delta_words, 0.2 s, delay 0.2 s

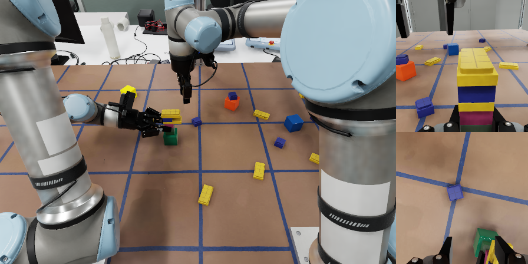R -49 500 654, 0 100 0, 24 0 -97, 50. L -109 587 598, 97 26 2, 2 1 -100, 32. Camera 668, 0 72 69, 100 1 0

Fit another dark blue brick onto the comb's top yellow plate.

R right 36 down 106 away 37 ccw 14 open 1 L right 0 close 32
